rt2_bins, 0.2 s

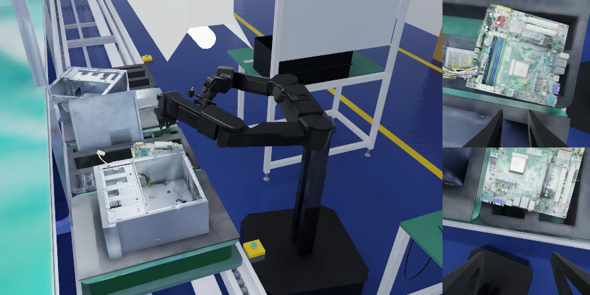R 545 -157 180, 47 28 -84, 32 -94 -13, 71. L 716 -29 217, 22 -29 -93, -94 -31 -13, 26. Base. Camera 740 1558 1177, -14 -81 -56, -98 17 0

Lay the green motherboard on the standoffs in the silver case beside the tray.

0 128 128 128 128 128 128 72 128 128 128 128 128 128 187 133 134 126
